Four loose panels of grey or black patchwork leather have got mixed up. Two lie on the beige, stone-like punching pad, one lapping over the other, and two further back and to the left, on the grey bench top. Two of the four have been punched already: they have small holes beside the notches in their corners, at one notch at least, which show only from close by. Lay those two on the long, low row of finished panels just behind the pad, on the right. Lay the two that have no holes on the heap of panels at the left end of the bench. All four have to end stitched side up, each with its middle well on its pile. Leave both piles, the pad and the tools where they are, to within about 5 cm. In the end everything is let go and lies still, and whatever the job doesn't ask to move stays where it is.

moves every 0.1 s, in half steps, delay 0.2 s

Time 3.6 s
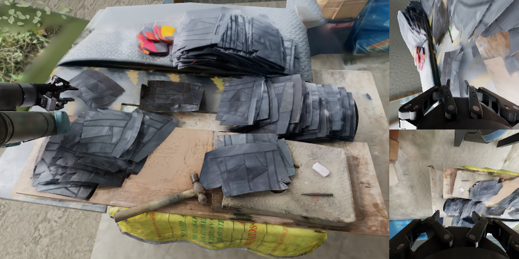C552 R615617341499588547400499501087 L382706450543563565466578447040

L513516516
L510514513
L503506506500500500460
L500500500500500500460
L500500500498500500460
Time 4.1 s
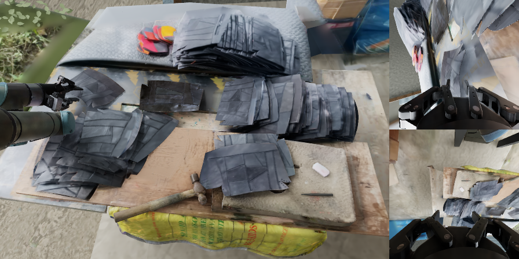C552 R615617341499588547400499501087 L384709452543563565466578447040

L500500500498500500475
L500500500498500500482
L500500500500500502482
L500500500500500502482
hold
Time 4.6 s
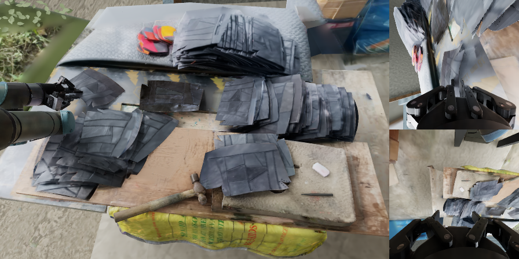C552 R615617341499588547400499501087 L384709452543563565466578447018

hold
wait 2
L502470502
L503440504
L502396502506488501490
L502378500511476504485
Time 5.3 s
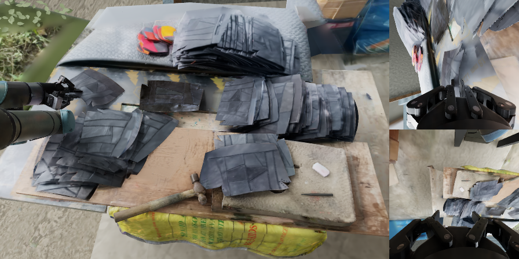C552 R615617341499588547400499501087 L384706453542564565465577447017

L516374475515466508488
L529384455517466507494
L526426461513478504500
L512466486506490501500
L500496502
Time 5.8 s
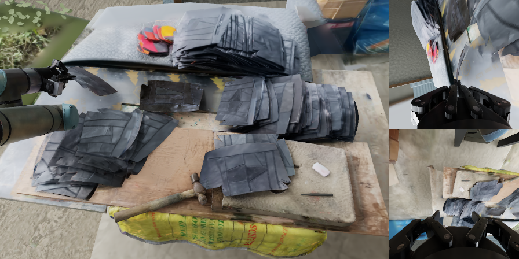C552 R615617341499588547400499501087 L387682448526558577473581448003

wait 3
L509496494
L535496476
L568494447500498502498
L596492416501496504498
L606490392501494506498
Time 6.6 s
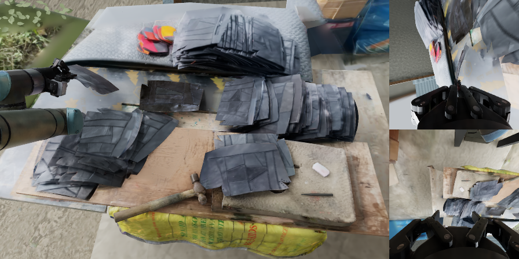C552 R615617341499588547400499501087 L393680443523558578473581448003

L605488370503492504498
L596488355505492503498
L579486350505492503498
L558488357507494503498
L536488373506494501498
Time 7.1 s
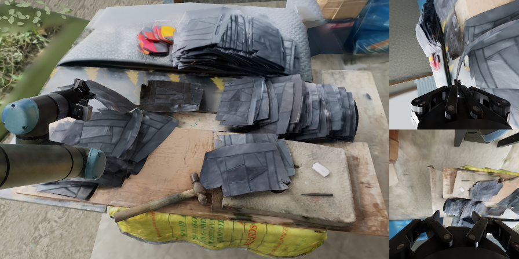C552 R615617341499588547400499501087 L414678417517557580474581448003

L521492402506496499498
L510494438
L504498473
L501498492
hold
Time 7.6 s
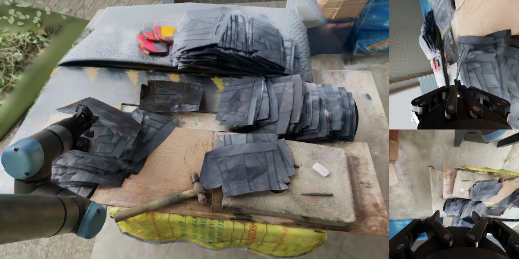C552 R615617341499588547400499501087 L421676394514554583475583450003

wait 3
L500512500
L500524500
L500536500
L500534498
L500532498
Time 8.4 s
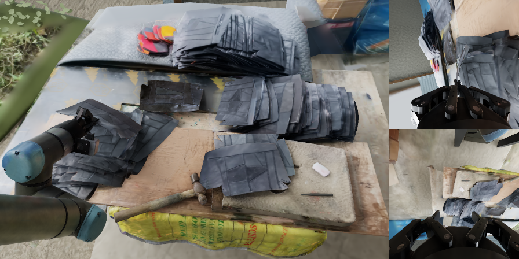C552 R615617341499588547400499501087 L421678393514554583475583451003

L499532496
L499532496
L497532494
L497536494
L497532494
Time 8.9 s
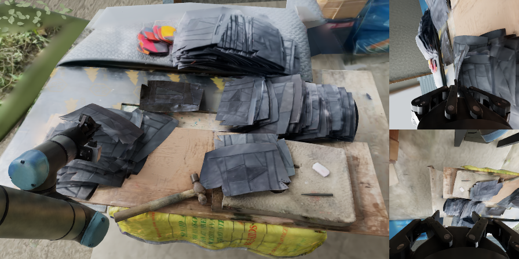C552 R615617341499588547400499501087 L421685392514553583475584451003

L499534494
L499534492
L499530494
L497526496498500502504
L499524496
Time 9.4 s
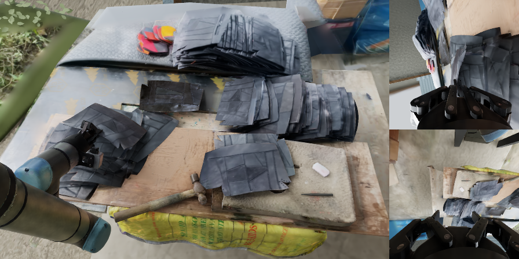C552 R615617341499588547400499501087 L421691391514553584475584451007

L499528496498500502508
L499528496496500501507
L499516494498500500516
L498502490500500500513
L494484473500500500516
